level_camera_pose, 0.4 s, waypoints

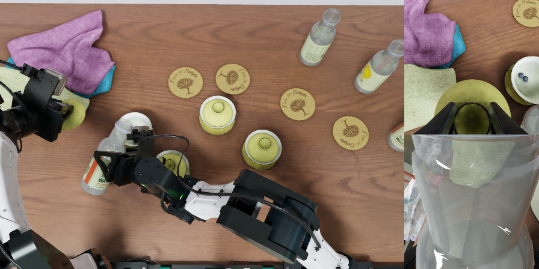R -203 830 250, -81 27 52, 49 79 36, 61. L -283 722 321, 31 74 59, 89 -1 -46, 27. Camera 913, 2 94 34, 100 -2 0
R449707313419527552549579536061 L429681330531574559589499454027

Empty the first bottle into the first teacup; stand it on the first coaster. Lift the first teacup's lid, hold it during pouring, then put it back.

R455691317414522546550557566049 L429681330532574559589499454015
